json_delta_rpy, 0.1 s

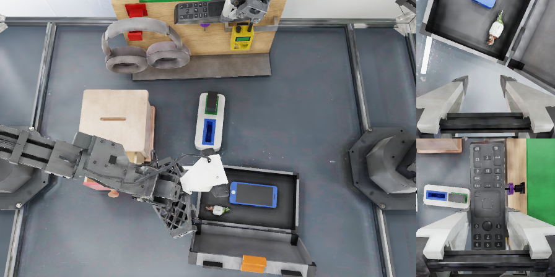R 263 -44 276, -2 47 -88, 100 2 -1, 41. L -91 36 93, -5 -27 -96, -95 -28 13, 42. Camera -163 -9 792, 30 -1 -96, 0 -100 1

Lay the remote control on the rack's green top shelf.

{"right": {"position": {"x": 10.5, "y": 0.6, "z": 0.3}, "grip": 0.42}, "left": {"position": {"x": 0.2, "y": -3.8, "z": -1.3}, "rotation": {"roll": 0.1, "pitch": 0.5, "yaw": -1.8}, "grip": 0.68}}
